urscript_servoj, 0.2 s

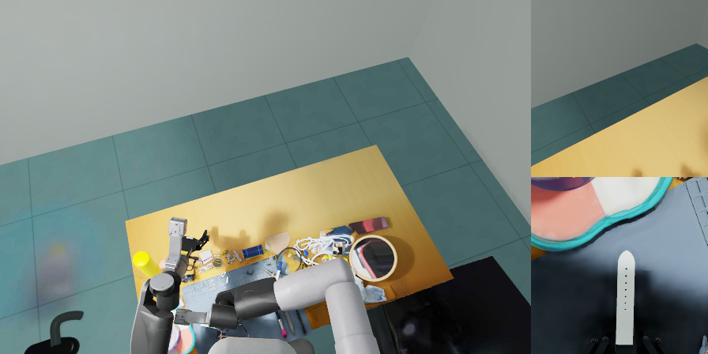R joints 73 -5 -115 -92 111 56 -37, 212 122 14, 1 7 -100, 99 -13 0, 17. L joints 7 17 3 -126 -23 61 7, 470 219 190, 82 -11 -57, -15 -99 -2, 70. Camera 65 3 1325, 47 -1 -88, 1 -100 2
servoj([1.2756, -0.0788, -2.0007, -1.5976, 1.9427, 0.9850, -0.6447]) # right
rq_move(194) # right
servoj([0.1255, 0.3044, 0.0485, -2.2042, -0.3943, 1.0581, 0.1246]) # left
rq_move(0) # left

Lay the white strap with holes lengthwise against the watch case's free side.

servoj([1.2740, -0.0781, -1.9994, -1.5978, 1.9552, 0.9811, -0.6576]) # right
rq_move(226) # right
